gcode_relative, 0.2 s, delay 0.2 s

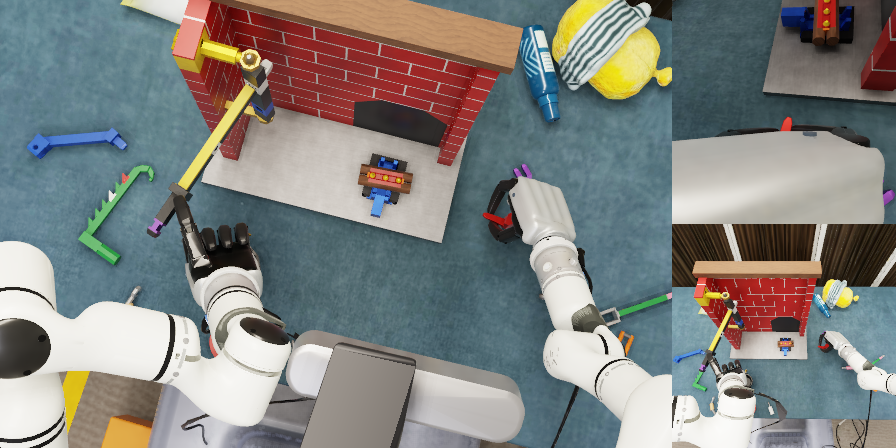R 479 -188 53, -19 60 -78, 98 12 -15, 9, tips -13 84 125, -11 118 131, -17 90 80, -35 89 75, -54 94 72. L 361 201 332, 67 74 5, -3 10 -99, 33, tips 19 67 130, 23 121 135, 24 86 78, 40 87 71, 58 93 65. Camera 195 -17 1360, 17 4 -98, 21 -98 0

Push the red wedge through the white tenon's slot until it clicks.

T1 G91 G1 X0.2 Y-0.7 Z0.1 A0.0 B0.0 C0.0 S0.0
T2 G91 G1 X-0.3 Y-0.1 Z2.0 A0.0 B-0.1 C0.1 S35.2
